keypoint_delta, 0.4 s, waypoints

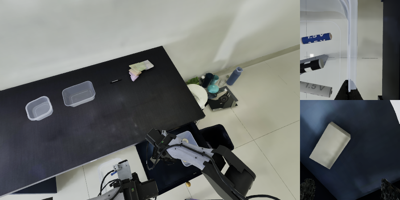R 77 867 162, 1 100 3, 98 -1 -17, 67. L -99 805 49, -18 91 36, 93 3 38, 2. Camera 832, 1 87 49, 100 -1 0

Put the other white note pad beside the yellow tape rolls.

R469497496523499549504498478 L500500500496500498504501502
